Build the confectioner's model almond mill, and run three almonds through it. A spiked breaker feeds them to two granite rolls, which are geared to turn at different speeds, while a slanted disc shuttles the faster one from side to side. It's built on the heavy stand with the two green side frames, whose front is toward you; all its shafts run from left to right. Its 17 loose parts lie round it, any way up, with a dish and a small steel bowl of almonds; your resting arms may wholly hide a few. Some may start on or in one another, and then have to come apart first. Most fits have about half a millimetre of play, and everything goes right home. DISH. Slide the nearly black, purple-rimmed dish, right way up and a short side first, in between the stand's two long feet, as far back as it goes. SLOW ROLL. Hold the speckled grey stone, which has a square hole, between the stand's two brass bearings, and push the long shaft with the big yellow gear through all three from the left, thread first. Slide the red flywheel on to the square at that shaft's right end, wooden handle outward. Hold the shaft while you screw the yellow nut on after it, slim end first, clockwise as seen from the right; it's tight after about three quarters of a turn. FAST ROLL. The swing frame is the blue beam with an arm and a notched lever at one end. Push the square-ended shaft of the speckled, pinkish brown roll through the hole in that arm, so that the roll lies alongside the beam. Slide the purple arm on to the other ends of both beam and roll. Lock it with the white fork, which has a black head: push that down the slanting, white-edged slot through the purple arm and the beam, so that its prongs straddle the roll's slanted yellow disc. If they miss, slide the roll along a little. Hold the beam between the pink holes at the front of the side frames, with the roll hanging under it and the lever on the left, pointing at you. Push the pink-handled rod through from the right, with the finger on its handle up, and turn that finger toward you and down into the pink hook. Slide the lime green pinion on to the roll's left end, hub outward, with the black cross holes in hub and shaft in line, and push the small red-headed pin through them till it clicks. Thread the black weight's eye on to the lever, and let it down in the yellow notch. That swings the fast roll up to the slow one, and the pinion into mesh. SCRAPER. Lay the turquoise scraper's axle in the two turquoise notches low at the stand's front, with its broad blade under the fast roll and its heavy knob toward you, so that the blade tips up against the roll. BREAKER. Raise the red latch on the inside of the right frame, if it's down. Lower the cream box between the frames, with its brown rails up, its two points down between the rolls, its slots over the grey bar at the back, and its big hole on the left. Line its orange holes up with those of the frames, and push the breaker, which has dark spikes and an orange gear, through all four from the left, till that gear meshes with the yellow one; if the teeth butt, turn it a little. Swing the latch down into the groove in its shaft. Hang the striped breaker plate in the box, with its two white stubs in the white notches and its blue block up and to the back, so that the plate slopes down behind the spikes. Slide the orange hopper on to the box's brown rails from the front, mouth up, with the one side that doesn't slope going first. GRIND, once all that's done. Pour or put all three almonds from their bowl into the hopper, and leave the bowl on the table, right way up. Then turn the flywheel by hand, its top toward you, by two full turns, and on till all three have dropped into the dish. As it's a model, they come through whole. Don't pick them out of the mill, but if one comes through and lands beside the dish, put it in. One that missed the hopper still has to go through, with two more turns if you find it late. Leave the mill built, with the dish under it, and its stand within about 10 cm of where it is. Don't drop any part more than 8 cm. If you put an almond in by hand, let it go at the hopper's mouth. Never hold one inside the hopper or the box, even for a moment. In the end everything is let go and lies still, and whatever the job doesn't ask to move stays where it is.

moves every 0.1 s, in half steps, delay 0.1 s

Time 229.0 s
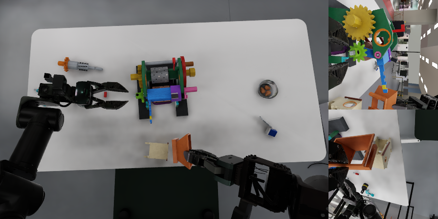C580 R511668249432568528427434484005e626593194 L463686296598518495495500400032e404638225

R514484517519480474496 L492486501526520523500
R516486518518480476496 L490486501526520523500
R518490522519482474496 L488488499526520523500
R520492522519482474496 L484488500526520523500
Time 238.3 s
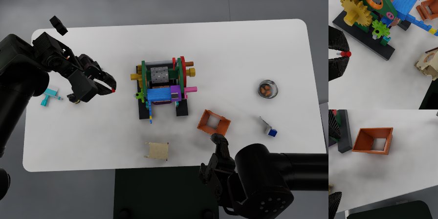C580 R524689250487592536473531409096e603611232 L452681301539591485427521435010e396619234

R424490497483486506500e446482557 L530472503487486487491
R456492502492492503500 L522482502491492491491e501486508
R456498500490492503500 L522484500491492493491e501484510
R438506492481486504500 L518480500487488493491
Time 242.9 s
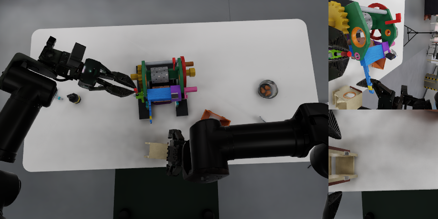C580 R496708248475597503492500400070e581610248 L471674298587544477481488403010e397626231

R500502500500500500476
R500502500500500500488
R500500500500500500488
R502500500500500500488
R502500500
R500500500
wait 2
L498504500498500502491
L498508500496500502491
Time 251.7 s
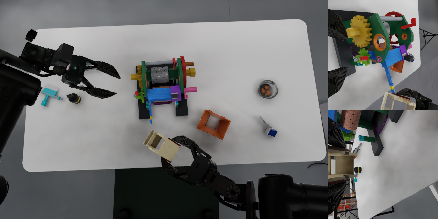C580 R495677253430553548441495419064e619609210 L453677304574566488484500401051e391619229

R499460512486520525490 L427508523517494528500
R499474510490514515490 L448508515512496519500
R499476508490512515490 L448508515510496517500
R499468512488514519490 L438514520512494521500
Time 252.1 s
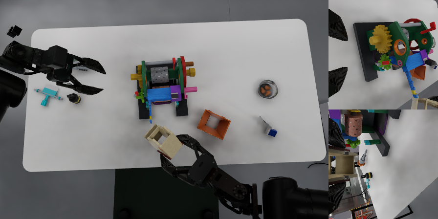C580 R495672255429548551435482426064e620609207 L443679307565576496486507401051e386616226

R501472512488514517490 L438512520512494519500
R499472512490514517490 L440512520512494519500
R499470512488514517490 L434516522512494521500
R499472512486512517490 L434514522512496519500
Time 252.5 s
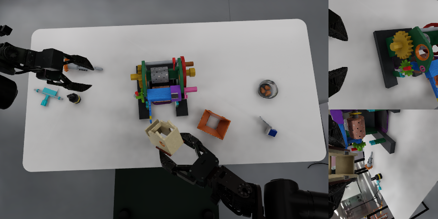C580 R494667257428545554431467436064e621608206 L430681313553585506488514402051e383613224

R499470514488512517490 L434516522512496519500
R499470514486514519490 L427518523512494521500
R499472514486514517490 L432518521512494521500
R500472516486512519490 L433518524512494521500
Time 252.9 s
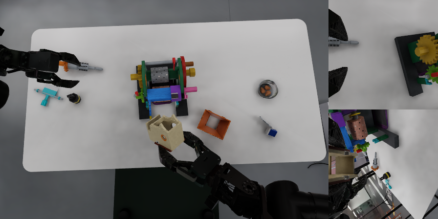C580 R494662260429542556430452447064e621608205 L418685318540590516488522403051e382612223

R498468516486512521490e501506490 L431520523514494523500
R500472516488512517490e501508490 L438518520512494519500
R498470516486514519490 L440520518512494521500
R498468518482516522490 L433526524516492526500
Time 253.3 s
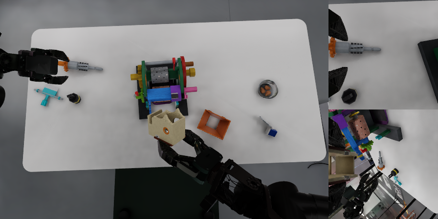C580 R494657263429539558433437460064e621609204 L405688324525593527488530405051e380611222

R497474514488510517490 L452520513510494519500
R494472516488510517490 L459526510510494519500
R496470520482514522490 L454528520516494526500
R495474514488508517490 L469524505508496517500
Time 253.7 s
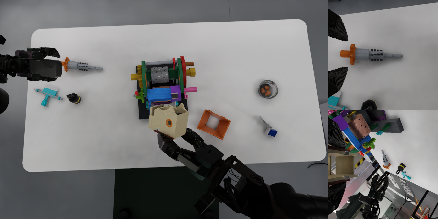C580 R494652267429536561440424475064e621610204 L395692329508592538487539409051e380612221

R497474514488508517490 L481526504507496515500
R498470520484514523490 L477528514512494521500
R496474516490510517490 L491526505507498513500
R495480512488508515490 L506524501503500506500
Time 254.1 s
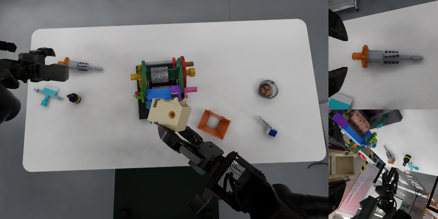C580 R494648270429534562448416487064e620611205 L392697331497590544485543411051e381614220

R496478518486510517490 L497520506503498508500
R496474518490508517490 L502524502503500508500
R497482510495504512490 L502516502
R499486508495504508490 L500510496
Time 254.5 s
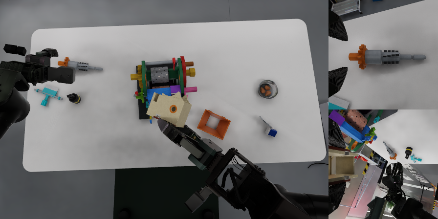C580 R493646272430532563457410498064e619612206 L392699332492588546483545412051e382616221

R497486510493506511490 L500504498
R497482512493506513490
R497484512491506511490
R499484512493506511490
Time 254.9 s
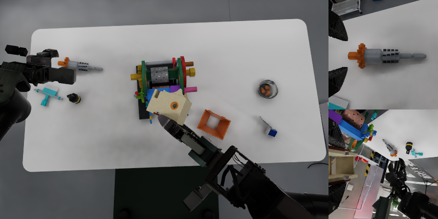C580 R493644274430532564463407506064e619612207 L392699332492588546483545412051e382616221

R497486508497504506490
R500492504
R498492500
R500494502
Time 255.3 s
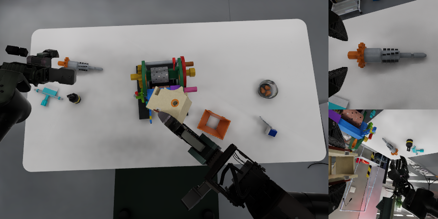C580 R493643275431532565465407508064e618613208 L392700332492588546483545412051e382616221

R500494502
R500496502
R500496502
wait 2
R499490512491506513490
R498482522482512524490
R497478526479514526490
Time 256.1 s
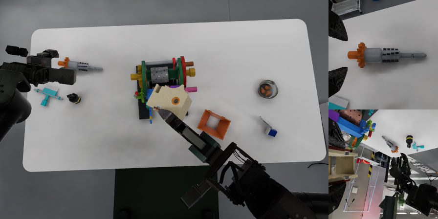C580 R493641278431529566477404518064e617614209 L392700332492588546483545412051e382616221

R495478526477514526490
R497478528479514528490
R497478526479514528490
R497486526477514526490
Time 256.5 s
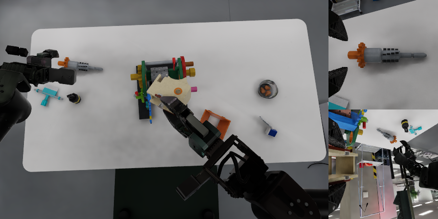C580 R492638284433528569499407536064e614618211 L392700332492588546483545412051e382616221

R495482528479514528490
R497486530479514528490e480540496
R501488530479514528490e477544492
R501492530477516530490
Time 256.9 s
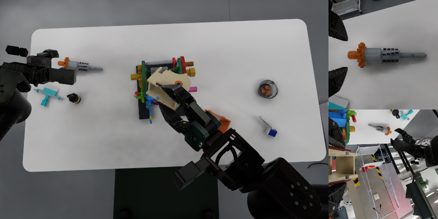C580 R492635289434525571522416550064e610625211 L392700332492588546483545412051e382616221

R501494532479516528490
R499494530479514528490
R501498530477514530490
R501498530479516530490
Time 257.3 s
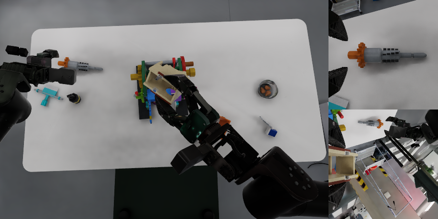C580 R491634295437523574544432559064e603635209 L392700332492588546483545412051e382616221

R501502530479516528490
R499504526479516530490
R501504528479516530490
R499510526479516530490
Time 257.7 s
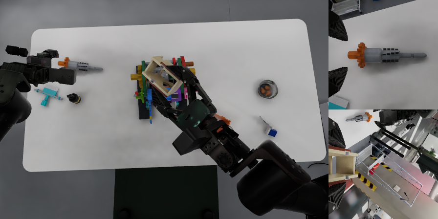C580 R491634301440521578563452561064e593645206 L392700332492588546483545412051e382616221

R501510528479516530490
R500514524479516530490
R502514524481518530490
R498518522481518528490
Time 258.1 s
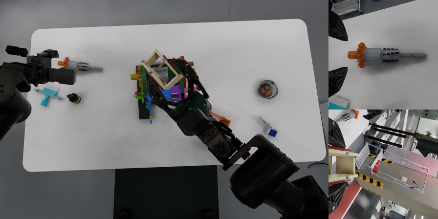C580 R491636306446520582578476557064e581654202 L392700332492588546483545412051e382616221

R500520522481520528490
R498520520483522528490
R498524518483524526490
R494526516486528521490
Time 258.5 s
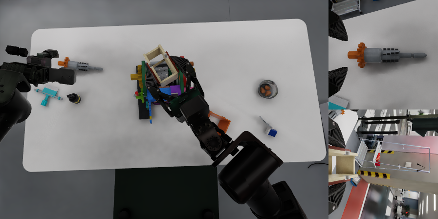C580 R491639310456520587589495546064e569659197 L392700332492588546483545412051e382616221

R494526516490532517490e443512486
R489530511491532507490e452506499
R489534511492534499490
R485530511494530495490
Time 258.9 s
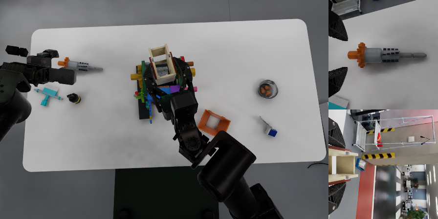C580 R493645314481523595598502519064e557661196 L392700332492588546483545412051e382616221

R481534506494524495490e464496519
R487524505496516496490e493496525
R489516505
R494516503
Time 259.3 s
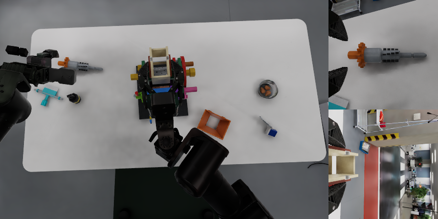C580 R492650316494526596600500507064e552661198 L392700332492588546483545412051e382616221

R496520502e533496515
R496520502e538494522
R500514504
R496512502
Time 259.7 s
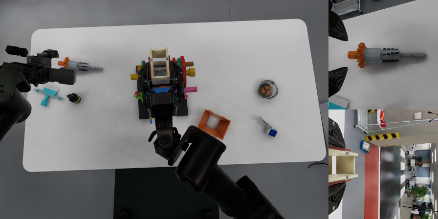C580 R492654316494526596600499507064e556660201 L392700332492588546483545412051e382616221

R496516502e528494517
R496512500e534492523
R498504502
R496498502
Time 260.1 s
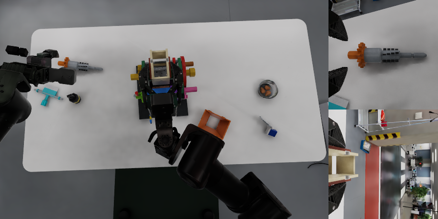C580 R491655316494526596600499507064e559659203 L392700332492588546483545412051e382616221

hold
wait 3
R498510498 L501512506502498502500
R498518496 L501524510504498502500
R498518496 L505524507
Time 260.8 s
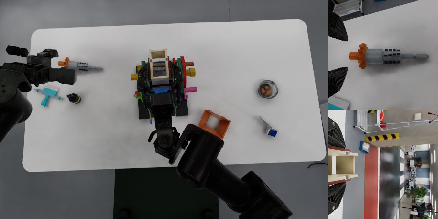C580 R491657316493526596600499507064e561659204 L391702333491587548484546413051e383617222

R498514496e523492514 L499522506
R500510498e526490521 L501518510
R502506502 L501518508
R498506500 L501516508
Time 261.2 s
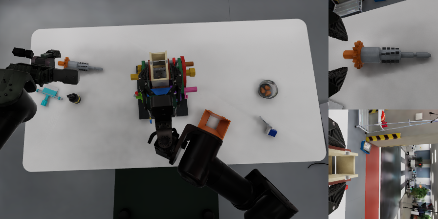C580 R491659316493526596600499507064e564658205 L391706335490587548484546413051e385619223

R500506500 L501512508
Re517492514 L501512508
Re518490518 L501512508
L501510508
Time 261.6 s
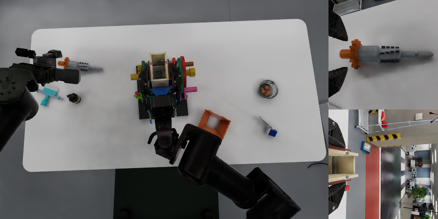C580 R491660316493526596600500507064e565658207 L391708336490587548484546413051e387620225

L503504506500500500460
L504500504500500500460
L504498502502500500465
L502498502502500500483
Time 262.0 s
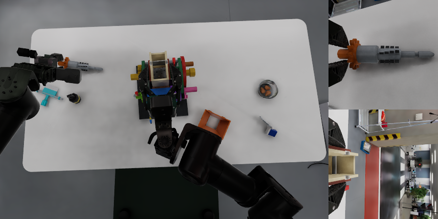C580 R491660316493526596600499507064e566657207 L391709336490587548484546413019e388620225

L502500500500502500490
L498498500500500500490
L498498500500500500490
hold
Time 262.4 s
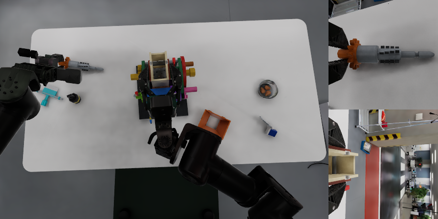C580 R491660316493526596600499507064e566657207 L391709336491587548483546413019e387620225

hold
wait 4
L500480502
L500460500
L504438498494496497490
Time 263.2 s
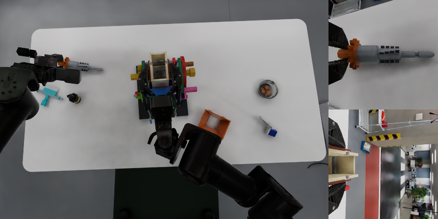C580 R491660316493526596600499507064e566657208 L391706336490588547483545413019e386619225

L509428493486492495490
Re515492516 L510438501490494497490
Re516490518 L521450488490494497490
L535458467484494494490
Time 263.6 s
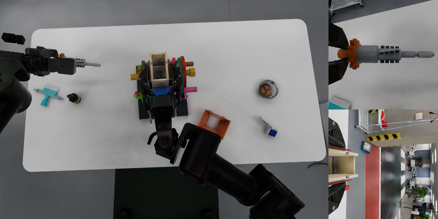C580 R491660316493526596600499507064e567656209 L395694331491593535489534407019e384614226

L544454464484494494490
L542456464486494497490
L546462460488494495490
Re513492513 L548464459488494495490
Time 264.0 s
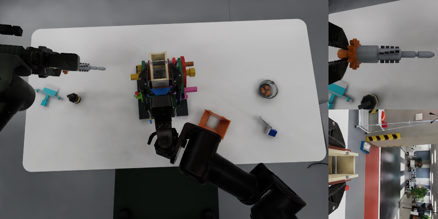C580 R491660316493526596600500507064e568656210 L403686322492597524495524403019e384611226

Re515490516 L548466459486496497490
L550466459488496497490
L552470459488496495490
L556472457486496495490
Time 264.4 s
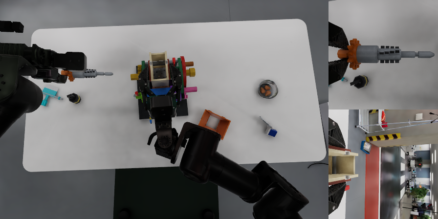C580 R491660316493526596600499507064e569655211 L412680312494599514500514401019e384610227

L556472459486494497490
L560474464486496497490
Re511492511 L540486480492500497490
R500508500e511492509 L537490490492498497490
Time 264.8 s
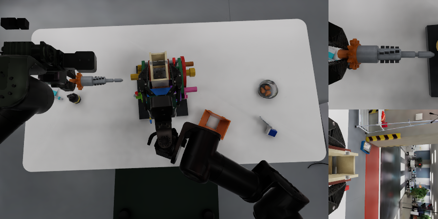C580 R491660316493526596600500507064e569655212 L421675306496600505503505400019e386609230

R500512502 L540490484488496497490
R500514500 L543490488490496495490
R500510500 L533492491492496497490e514478521
R502510500 L525496494494498497490e510472519
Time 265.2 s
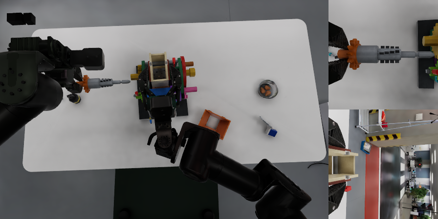C580 R491662316493526596600499507064e570654212 L428674302499600497506497400019e389607233

R502510500 L518494502498500500490
R502510498 L518498504496498500490
R502510498 L520500502
R502510500 L518500502496498500490e513480515
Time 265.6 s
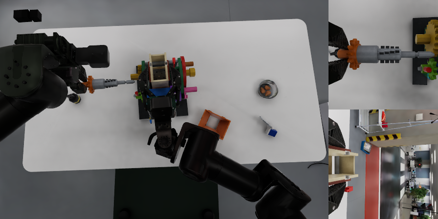C580 R491663316493526596600499507064e570654212 L431674302499600495507495400019e391604236

R502510500e509494507 L520500500e512476517
R502510498e509494507 L516496506498500502490
L512498503
L506500501
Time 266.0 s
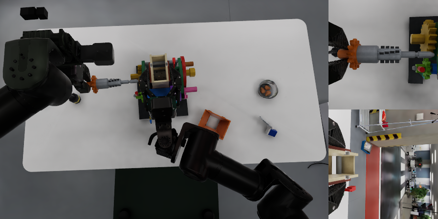C580 R491664316493526596600499507064e571654213 L433673303499600493508493401019e392602238

L504500500
L504500500
L504500500
L504502500
L504502500
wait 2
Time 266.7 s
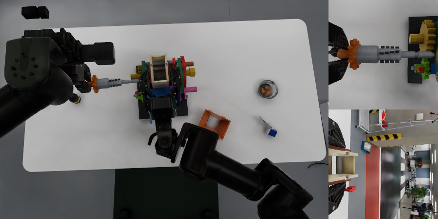C580 R491664316493526596600499507064e571654213 L433673303499600493507493401019e393602239

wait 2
L516500502
L532500501
L542500502
L540498504
L524498504e511480511
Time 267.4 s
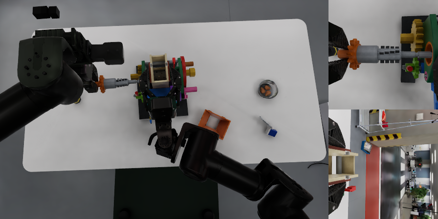C580 R491664316493526596600499507064e571654213 L441674303499600493507493401019e397602241

L520498504e511476511
L519494508
L526496505
L514498501
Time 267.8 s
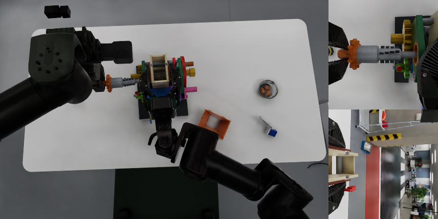C580 R491664316493526596600499507064e571654213 L445674303499600493507493401019e400600244

L510498503
L512498503
L516498502e507484507
L514498501e507482507
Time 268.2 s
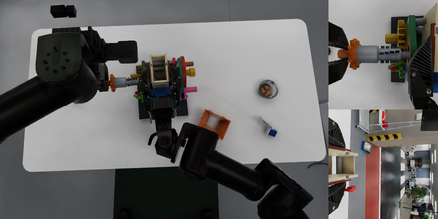C580 R491664316493526596600499507064e571654213 L449674303499600492507492401019e402599245

L510494505502500500490
L510496505
L506498503
L504498502
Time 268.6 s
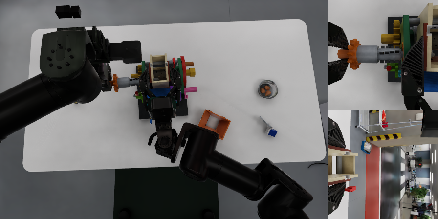C580 R491664316493526596600499507064e571654213 L450674304499600493507493401019e403598246

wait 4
L502498502
L504498502
L506498501
L508496501
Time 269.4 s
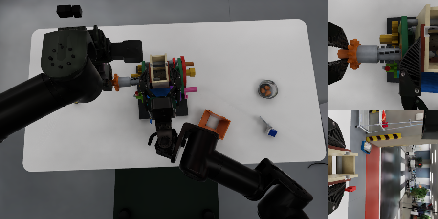C580 R491664316493526596600499507064e571654213 L451673304499600493507493401019e404598246

L508498503
L506500503
L506500501
L506502501e504490504
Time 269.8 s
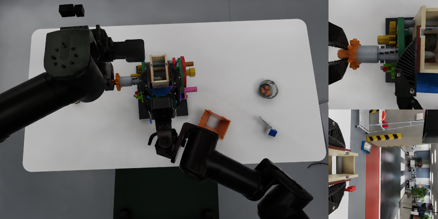C580 R491664316493526596600499507064e571654213 L452673304499600493507493401019e405597247

L504502498e502488502
hold
hold
L498498498
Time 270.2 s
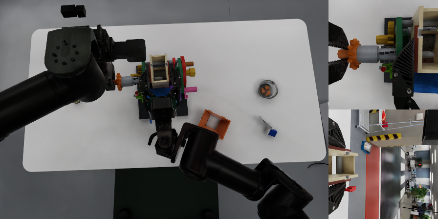C580 R491664316493526596600499507064e571654213 L453673304500600493507493401019e405596247

L500498498
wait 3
L506500501
L512500501
L516500502
L514500501
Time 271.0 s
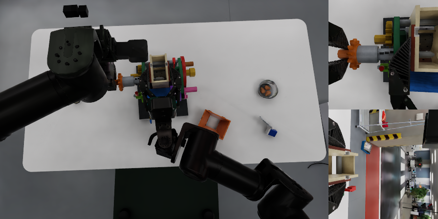C580 R491664316493526596600499507064e571654213 L455673304499600493507493400019e406596248

L516500502
L512500501
L508500501
hold
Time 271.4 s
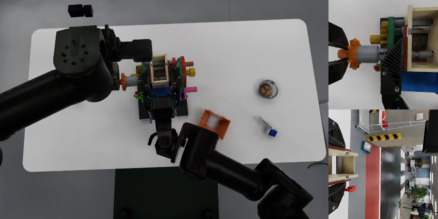C580 R491664316493526596600499507064e571654213 L456673304499600493507493400019e408596249

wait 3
L510500501
L516500502
L518502502
L516502502
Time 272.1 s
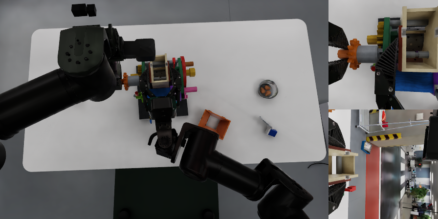C580 R491664316493526596600499507064e571654213 L459673305499600493507493401019e410596249

L508502501
L508500501
L512500501
L512500501
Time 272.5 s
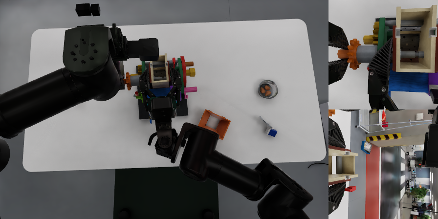C580 R491664316493526596600499507064e571654213 L461673305499600493507493401019e411596250

L506500501
hold
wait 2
L508502501
L514502501
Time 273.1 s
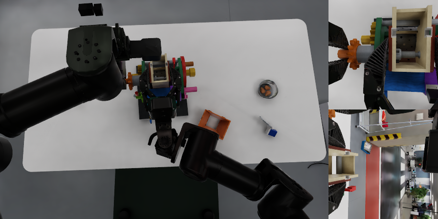C580 R491664316493526596600499507064e571654213 L462673305499600493507493401019e413597251

L516500502
L512500501
L512500501
L512500501
